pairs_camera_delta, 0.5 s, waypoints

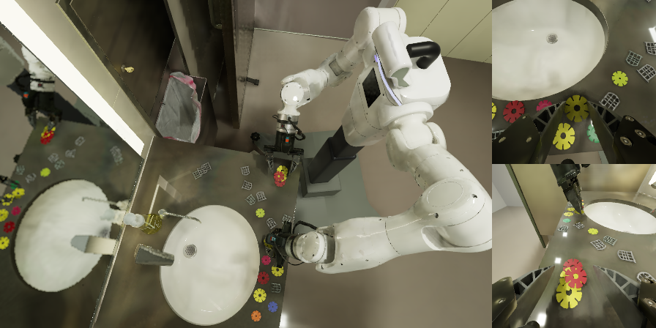R 132 27 1069, -8 95 29, -99 -10 3, 57. L 85 273 1001, -41 16 90, 27 -92 29, 39. Camera 1071, 0 -31 -95

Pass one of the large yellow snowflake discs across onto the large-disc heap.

R: position x=-29 y=+54 z=-59 rotation rx=-14.1 ry=-0.9 rz=+6.0 grip=+1 | L: position x=+1 y=-85 z=-18 rotation rx=+0.1 ry=+0.0 rz=+0.0 grip=-4
